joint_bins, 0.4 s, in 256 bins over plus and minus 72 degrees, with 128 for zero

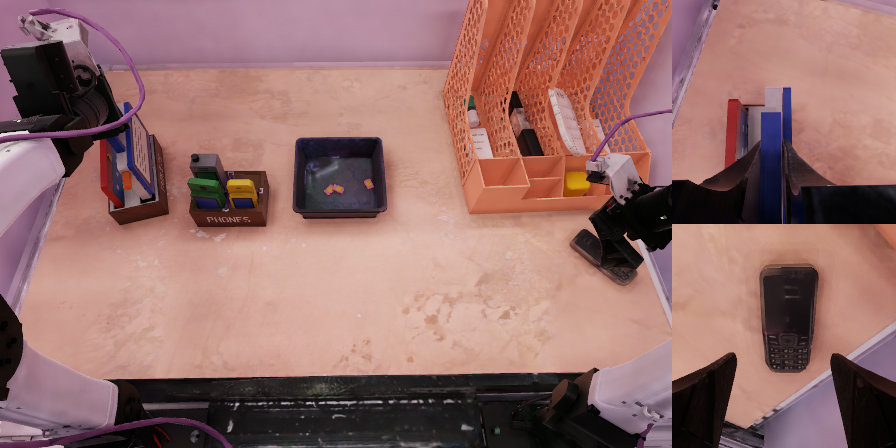R joints -33 101 70 -54 -15 -73, 277 -471 60, 20 17 -96, 64 -77 0, 75. L joints 8 95 68 -4 -5 -5, 473 382 175, 83 21 -52, 26 -97 3, 14. Camera -24 18 701, 48 -1 -88, -1 -100 0

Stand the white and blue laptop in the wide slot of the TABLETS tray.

128 128 128 128 128 128 218 128 129 125 133 129 128 0
